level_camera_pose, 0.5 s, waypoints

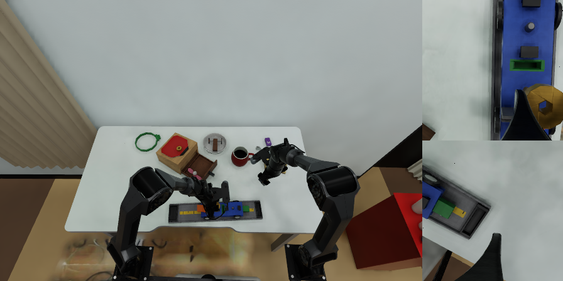R 242 898 422, 1 100 2, 81 -2 59, 74. L 12 969 326, 35 94 2, 6 0 -100, 36. Camera 1065, -1 82 57, 100 1 0
R561724356501600502581498559074 L503742331535594502506500400036

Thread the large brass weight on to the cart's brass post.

R561725356501600502581498559075 L504744332534594502506500400000
